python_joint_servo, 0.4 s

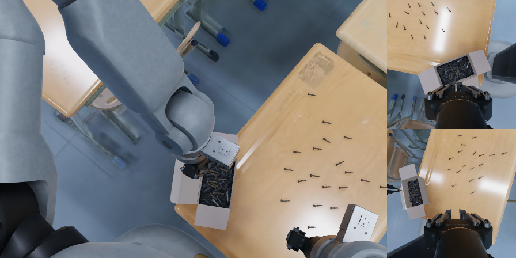R joints -30 38 -32 134 140 -37 84, 278 -98 144, 12 21 -97, 29 -94 -17, 20. L joints 136 52 -60 -128 -87 35 -11, 276 129 97, 6 -16 -99, -98 -19 -3, 5. Camera 107 20 1029, 23 20 -95, 65 -76 0
right.servo_j([-0.520, 0.663, -0.559, 2.337, 2.452, -0.640, 1.463])
right.gripper.move(0.020)
left.servo_j([2.380, 0.902, -1.054, -2.238, -1.524, 0.605, -0.186])
left.gripper.move(0.005)

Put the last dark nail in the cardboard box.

left.servo_j([2.529, 1.038, -1.094, -2.201, -1.743, 0.451, -0.397])
left.gripper.move(0.000)
